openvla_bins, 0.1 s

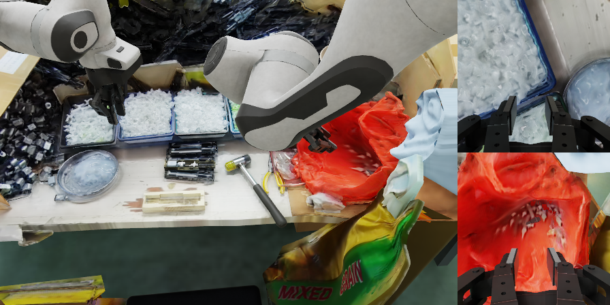R 205 -26 812, 70 39 60, 18 71 -68, 30. L -279 -97 953, 2 71 70, -32 67 -67, 30. Camera 727, -2 -69 -72

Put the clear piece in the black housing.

128 128 128 128 128 128 90 121 125 131 128 118 119 89
